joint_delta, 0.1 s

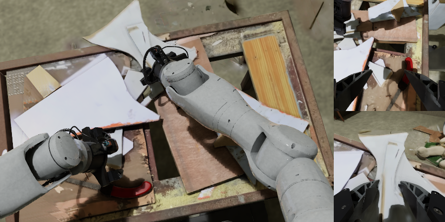R joints -54 -79 31 -49 50 26 -12, 558 -41 36, 58 23 -78, 37 -93 0, 51. L joints 29 -27 12 -113 -36 33 -21, 291 114 130, 7 -42 -90, -99 -17 0, 78. Camera 98 13 1205, 26 -5 -97, -19 -98 0

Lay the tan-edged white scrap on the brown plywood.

R500500500500500500500496 L500500500500500500500501
